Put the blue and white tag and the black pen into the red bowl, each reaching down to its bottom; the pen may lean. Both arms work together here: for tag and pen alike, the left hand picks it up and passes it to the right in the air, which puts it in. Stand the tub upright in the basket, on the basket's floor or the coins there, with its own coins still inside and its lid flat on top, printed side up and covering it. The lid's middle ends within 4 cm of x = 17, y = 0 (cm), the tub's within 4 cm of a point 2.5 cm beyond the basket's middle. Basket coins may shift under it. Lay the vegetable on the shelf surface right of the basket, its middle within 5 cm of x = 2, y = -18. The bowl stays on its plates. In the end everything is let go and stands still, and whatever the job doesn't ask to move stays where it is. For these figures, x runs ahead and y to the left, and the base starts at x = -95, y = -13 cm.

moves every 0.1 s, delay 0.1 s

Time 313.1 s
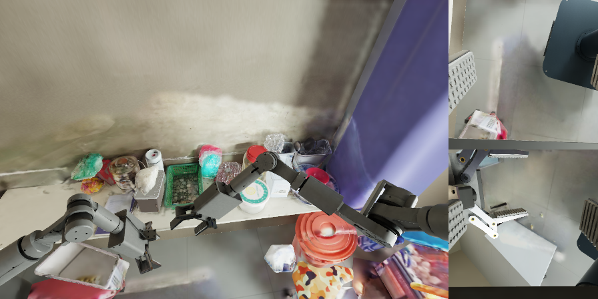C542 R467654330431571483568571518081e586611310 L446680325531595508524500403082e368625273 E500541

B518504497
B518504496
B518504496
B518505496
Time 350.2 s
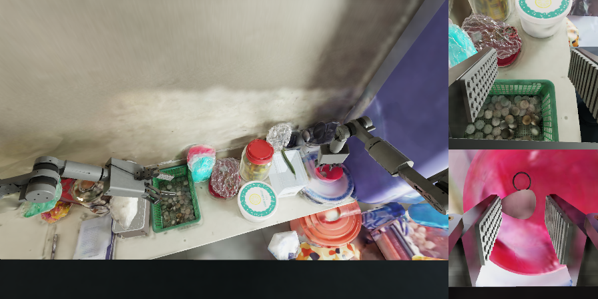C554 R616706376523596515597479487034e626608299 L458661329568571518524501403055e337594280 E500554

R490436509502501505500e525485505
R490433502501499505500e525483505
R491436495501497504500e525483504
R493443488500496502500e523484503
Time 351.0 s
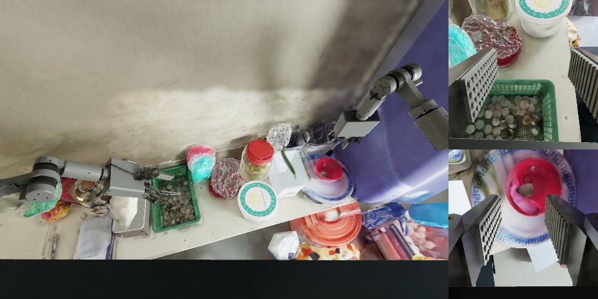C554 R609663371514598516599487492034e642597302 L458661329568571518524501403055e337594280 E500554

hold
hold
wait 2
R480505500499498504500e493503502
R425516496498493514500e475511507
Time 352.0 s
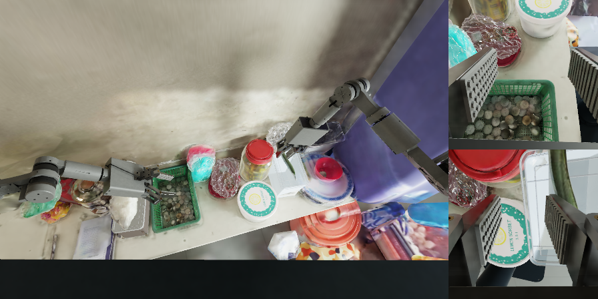C554 R550668364474596508596526509034e622603307 L458661329568571518525501403055e337594279 E500554

R319468440490486532500e427506510
R386476454493490519500e452503505
R406469456494492516500e457499503
R391461442491492520500e450497501
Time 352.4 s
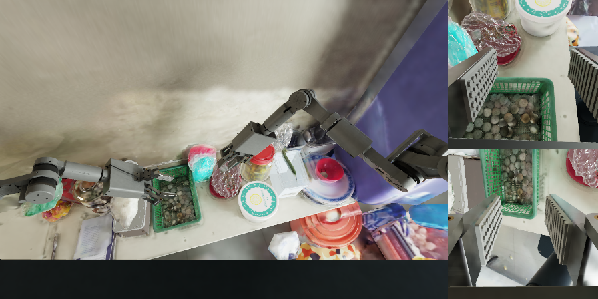C554 R492658344441580491579560517034e599605310 L458661328568571517524500403055e337594279 E500554

R421467451493493514500e462497500
R472486482498497504500e485498500
R496497497
hold
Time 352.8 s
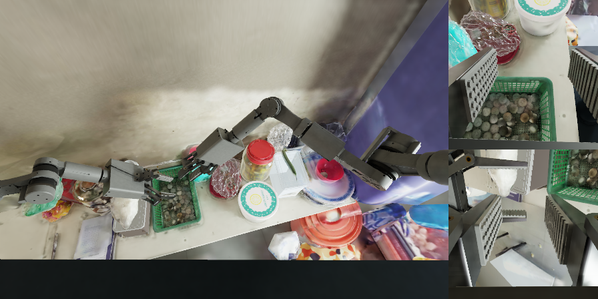C554 R469648331432571482568571519034e588604310 L458661328568571517524500403055e337594279 E500554

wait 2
L497501499499498500500e498500495
L486505496497494500500e494500483
L471511490493488500500e488499467
L457515485490483501500e484496453
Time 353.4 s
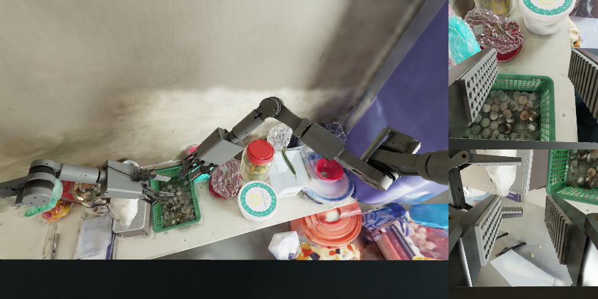C554 R470648331432571482568571518034e588604310 L454662328567571520531497405055e335594274 E500554

L445517480489479502500e482490442
L436517475489476503500e481483435
L428518468488476504500e483476431
L425515465488476505500e486469434
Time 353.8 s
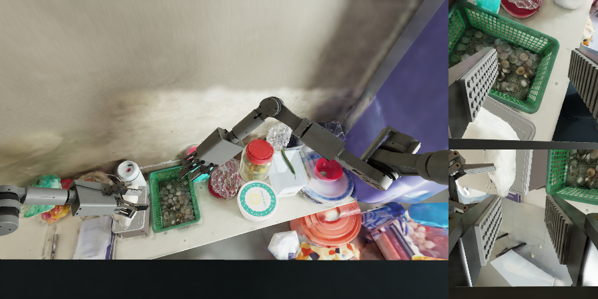C554 R469648331432571482568571518034e588604310 L430669319557577528560484421055e328589250 E500554

L426510464490477507500e489465440
L431506463491480507500e493463447
L442503467492483506500e496465457
L456500475495488505500e498472470
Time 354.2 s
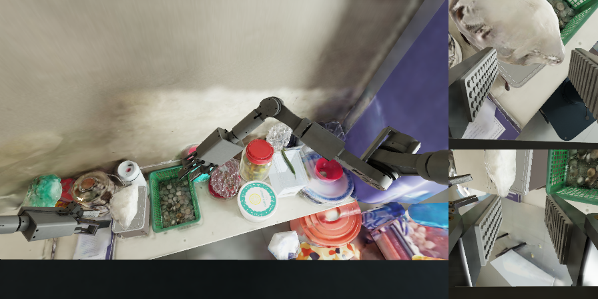C554 R469648331432571482568571518034e588604310 L400673306539586532583482448055e323576226 E500554

L474499484497493503500e499482482
L489500493498497502500e500493493
L498500498
hold
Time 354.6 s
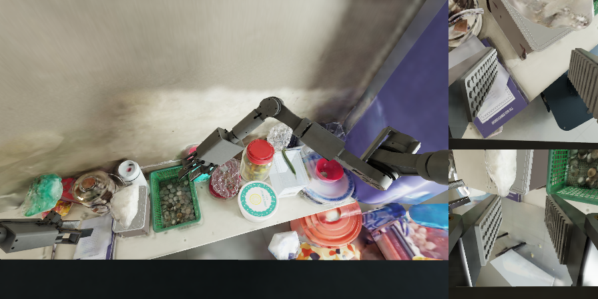C554 R469648331432571482568571518034e588604310 L390673300533589532588483456055e323569219 E500554

hold
hold
L495504502500499500500e500500500
L479517505498495502500e502505501
L460532509496489505500e505513502
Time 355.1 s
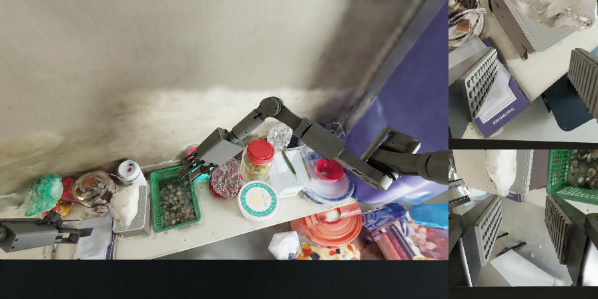C554 R469648331432571482568571518034e588604310 L387674300531589532589484458055e323570219 E500554

L446542511495485507500e507519504
L436548510494482507500e509523505
L430551506493479507500e511525507
L429550500492477506500e512526508
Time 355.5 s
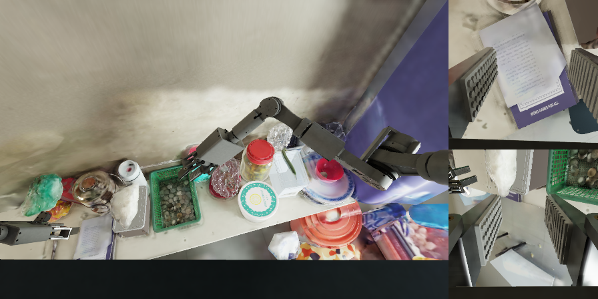C554 R469648331432571482568571518034e588604310 L362693304514594530598491482055e326578221 E500554

L434546494492477505500e512525509
L443541490493479505500e512523509
L457533488494482503500e511520508
L469524488495486501500e508514507
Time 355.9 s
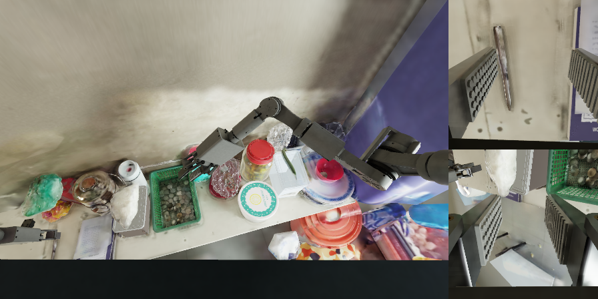C554 R469648331432571482568571518034e588604310 L335712301498598521599499516055e331587225 E500554

L482514493498491501500e505508504
L495505499500497501500e502503501
hold
hold
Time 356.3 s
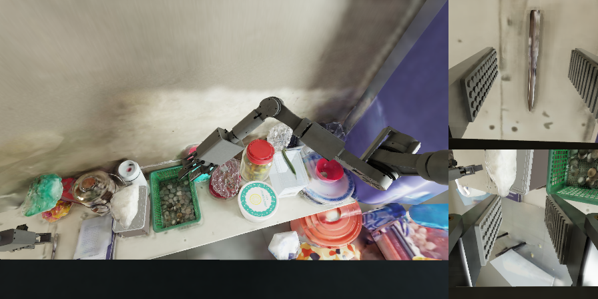C554 R469648331432571482568571518034e588604310 L327718298494598517596501527055e333591227 E500554

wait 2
L501511496497500499500e501505509
L504534488490501497500e505517527
L507546487487502496500e510524541
L507533496491501497500e509519535
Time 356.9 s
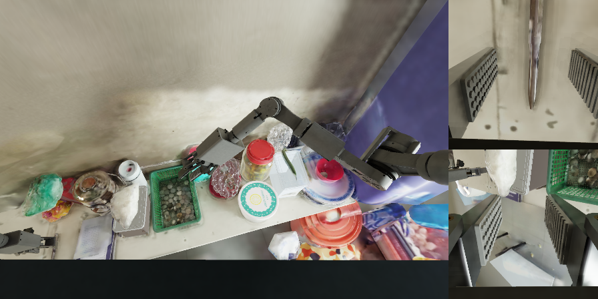C554 R469648331432571482568571518034e588604310 L329730294498600505597500525055e334596234 E500554

L503512502497500499500e504507515
L500502500
hold
hold
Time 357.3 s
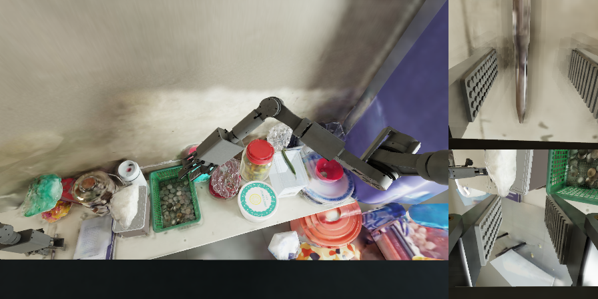C554 R469648331432571482568571518034e588604310 L331733295500600502597500525055e336599240 E500554

hold
L500500500500500500460
L500500500500500500460
L501500500500500500460
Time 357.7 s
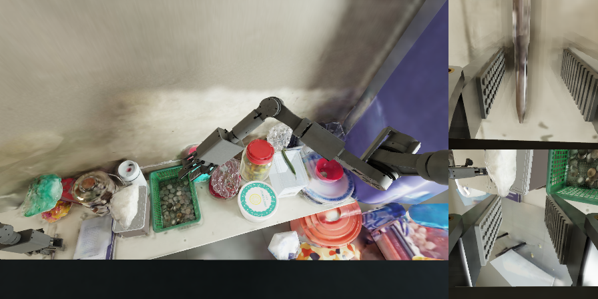C554 R469648331432571482568571518034e588604310 L331733295500600502597500525025e336599240 E500554

L501499501500500500476
L499500500500500500493
L500500500500500500493
L500500500500500500493
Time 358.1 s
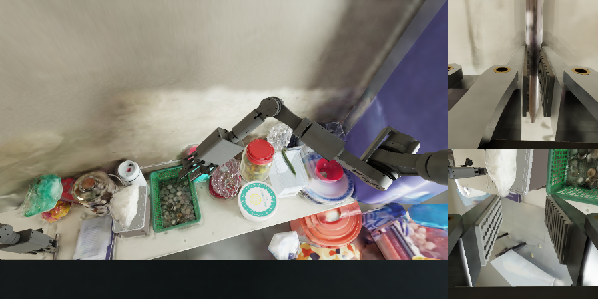C554 R469648331432571482568571518034e588604310 L330733295499600502597500525007e336599240 E500554

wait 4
L500496500
L500493500
L500490500
L500487500
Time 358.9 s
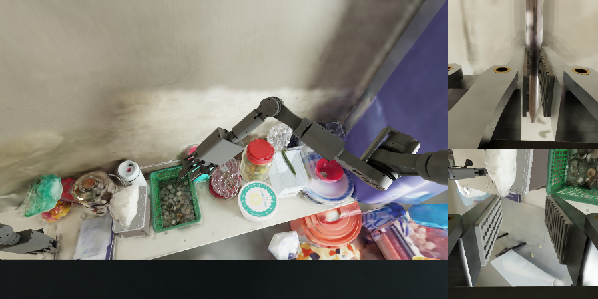C554 R469648331432571482568571518034e588604310 L332732294500600502597499525007e336598239 E500554

L499486500
L499490500
L499496499
hold
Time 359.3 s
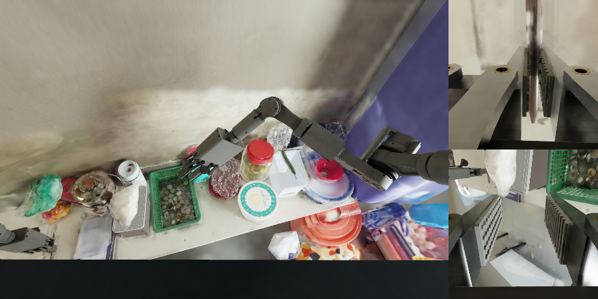C554 R469648331432571482568571518034e588604310 L332728294500600502597499525007e333596238 E500554

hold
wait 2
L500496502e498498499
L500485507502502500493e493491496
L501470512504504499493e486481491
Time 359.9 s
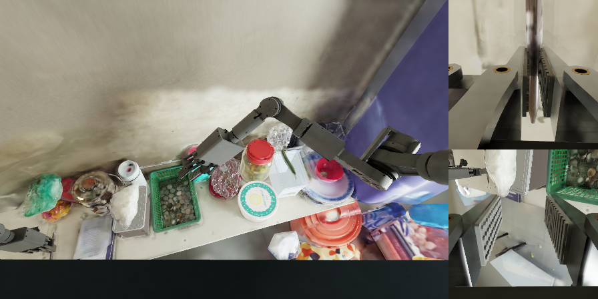C554 R469648331432571482568571518034e588604310 L332725296500600503597499524007e331593236 E500554

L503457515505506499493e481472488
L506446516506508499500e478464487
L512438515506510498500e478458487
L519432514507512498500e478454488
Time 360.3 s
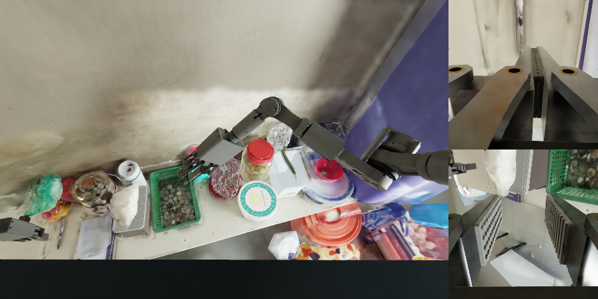C554 R469648331432571482568571518034e588604310 L335706302503599511599495514000e325583233 E500554

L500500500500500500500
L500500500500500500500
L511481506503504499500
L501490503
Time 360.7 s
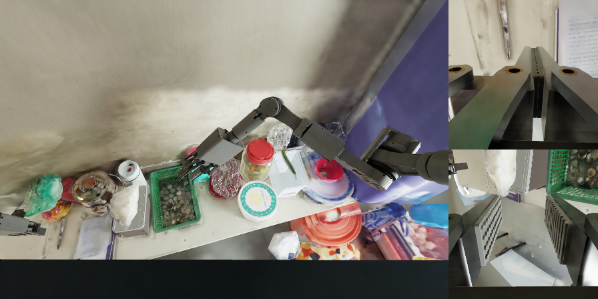C554 R469648331432571482568571518034e588604310 L338695305505599515599494508000e322576231 E500554

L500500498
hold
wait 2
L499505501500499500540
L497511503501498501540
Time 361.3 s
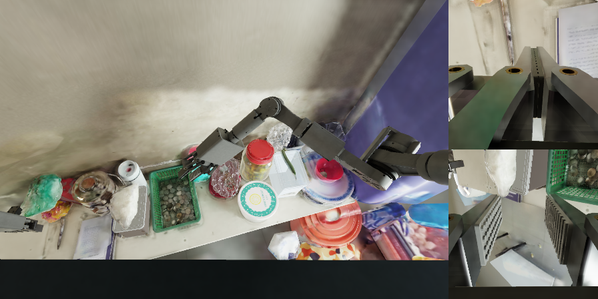C554 R469648331432571482568571518034e588604310 L337694305505599515600494507003e321574230 E500554

L496513503502498501539
L497513503502498501520
L498509502502499501506
L499509502502499501500
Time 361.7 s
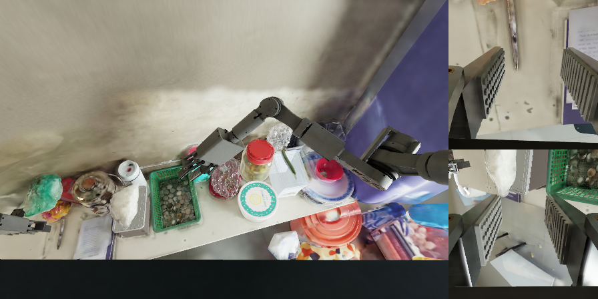C554 R469648331432571482568571518034e588604310 L336699306502598518599496510045e323579230 E500554

L497512502502498501500
L497513503502498501500
L496513503502498501500
L498509502
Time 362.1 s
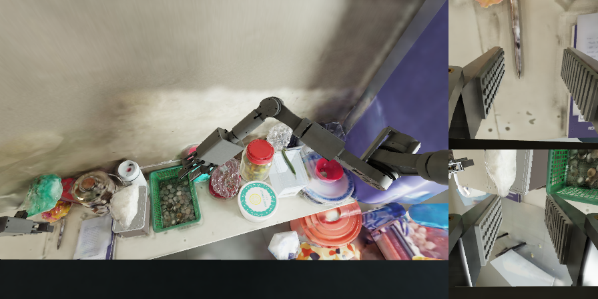C554 R469648331432571482568571518034e588604310 L334704307500598521599497512045e326583228 E500554

L499508502501498501500
L497510503
L498510502501498501500
L498508502
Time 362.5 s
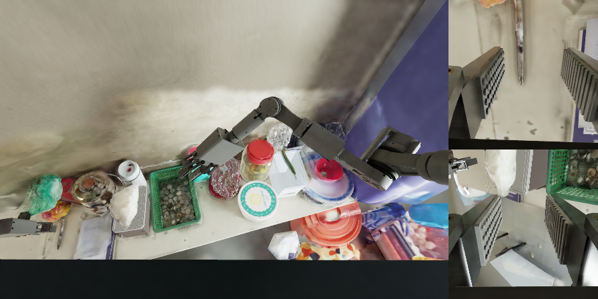C554 R469648331432571482568571518034e588604310 L332709308498597523599499515045e329587228 E500554

L499508502502499500500
L498507502
L499505500501499501500
L499504501
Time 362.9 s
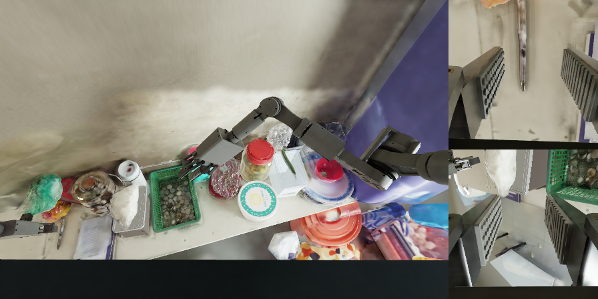C554 R469648331432571482568571518034e588604310 L332712308496597525599499516045e331589228 E500554

L499505501
L498505502501499500500
L499504502
L499504501
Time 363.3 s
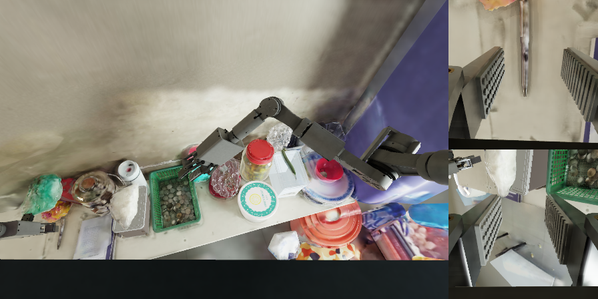C554 R469648331432571482568571518034e588604310 L331714309496597526598499518045e332591228 E500554

L499504501501499501500
L499503501
L500503500
L499504501
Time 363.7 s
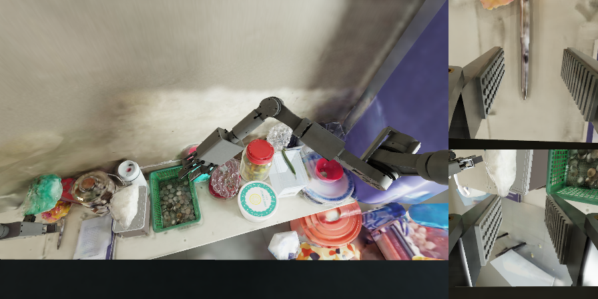C554 R469648331432571482568571518034e588604310 L331716309495596527598500519045e334593227 E500554

L499504501501499501500
L499503501
L500504501
L499503501
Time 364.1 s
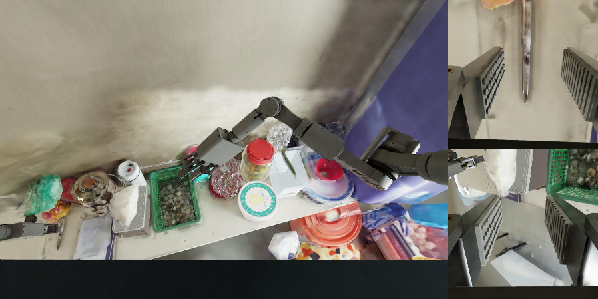C554 R469648331432571482568571518034e588604310 L331718310494596527598500519045e335594227 E500554

L499503501
L499501501
hold
hold
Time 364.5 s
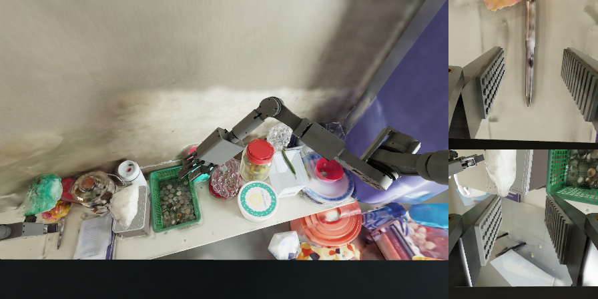C554 R469648331432571482568571518034e588604310 L330718310494596528598501520045e335595229 E500554

hold
L500505499499499500500e502503504
L500518496494500499500e502509518
L501529495488501498500e502513536
L500530499486501498500e502514548
L500524504487500497500e503511550
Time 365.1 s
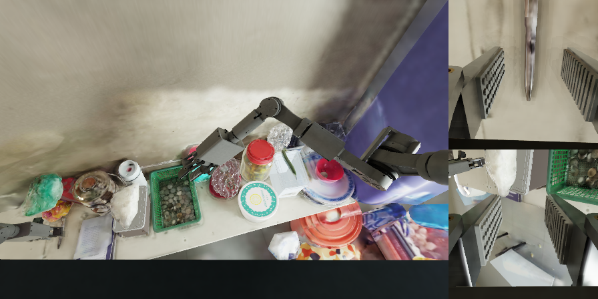C554 R469648331432571482568571518034e588604310 L331728307497599515598500520045e336599238 E500554

L500515509490500497500e504507544
L500506509494501498500e503504529
L501501506e501501511
L500500503
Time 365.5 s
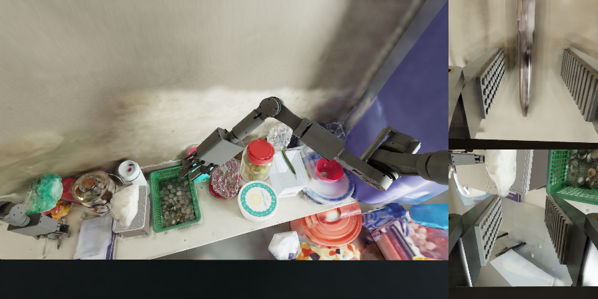C554 R470648331432571482568571518034e588604310 L331734309500600502598500519045e338602253 E500554

hold
hold
hold
L500499500500500500460
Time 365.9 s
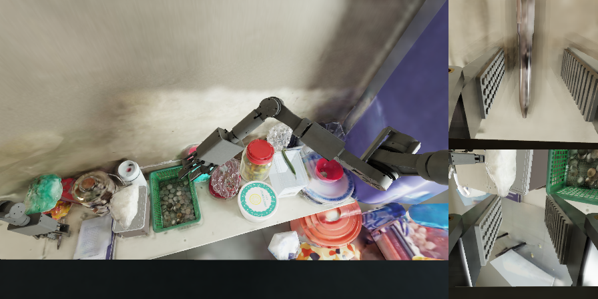C554 R469648331432571482568571518034e588604310 L331734309500600501598500520045e338602254 E500554

L500499500500500500460
L500500500500500501467
L501499500500500500487
L501498500500500500494
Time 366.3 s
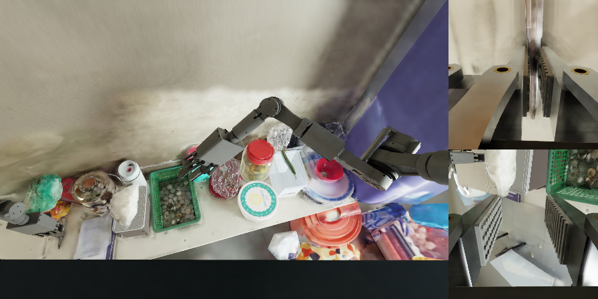C554 R469648331432571482568571518034e588604310 L330733310499600502598501519007e337601254 E500554

L500499500500500500494
L500500500500500500494
hold
hold
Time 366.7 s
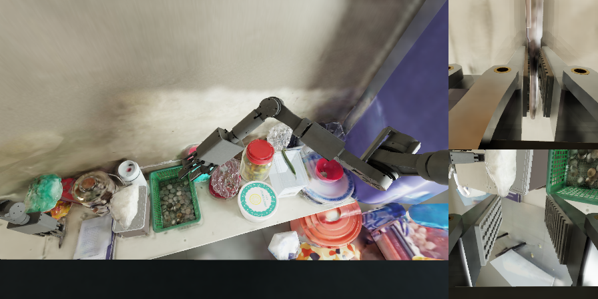C554 R469648331432571482568571518034e588604310 L330733310499600502598500519007e337601254 E500554

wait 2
L500496500
L500493500
L500490500
L500487500
